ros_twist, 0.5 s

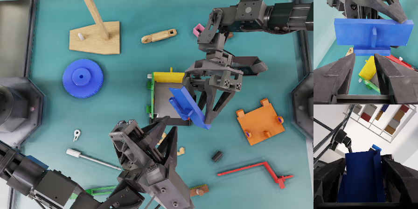R -56 -76 226, -96 20 -20, -28 -46 84, 43. L -81 -7 277, 76 -52 -40, -65 -53 -55, 21. Camera -156 -7 792, 22 4 -97, 0 -100 -5

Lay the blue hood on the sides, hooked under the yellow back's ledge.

right_twist: {linear: {x: 0.012, y: 0.012, z: 0.012}, angular: {x: 0.03, y: 0.08, z: -0.07}}
right_gripper: {position: 0.000}
left_twist: {linear: {x: 0.000, y: 0.000, z: 0.000}, angular: {x: 0.00, y: 0.00, z: 0.00}}
left_gripper: {position: 0.021}
